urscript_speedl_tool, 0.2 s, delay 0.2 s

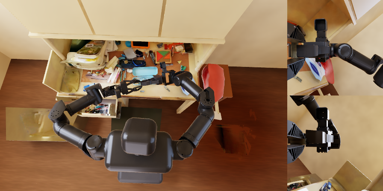R -7 1006 414, -96 -8 -28, -24 76 60, 11. L -23 996 404, 96 9 27, 15 64 -75, 32. Camera 1231, 0 95 30, 100 0 0

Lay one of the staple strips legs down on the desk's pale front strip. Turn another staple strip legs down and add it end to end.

speedl(in_tool([-0.003, -0.002, 0.004, 0.00, 0.00, 0.00]), a=5) # right
rq_move(249) # right
speedl(in_tool([0.000, 0.000, 0.000, 0.00, 0.00, 0.00]), a=5) # left
rq_move(142) # left
